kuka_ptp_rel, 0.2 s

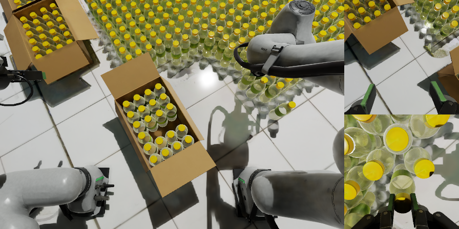R joints 6 0 -5 -137 0 137 103, 490 -380 177, 0 0 -100, -98 19 0, 30. L joints 5 -63 7 -161 2 127 10, 349 446 403, 48 1 -88, 1 -100 0, 91. Camera 59 -45 929, 28 4 -96, 1 -100 -4

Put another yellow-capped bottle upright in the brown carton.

R: PTP_REL {A1 2.00, A2 -5.31, A3 2.25, A4 -1.23, A5 -0.21, A6 -4.05, A7 1.42}
R: GRIP(0.5)
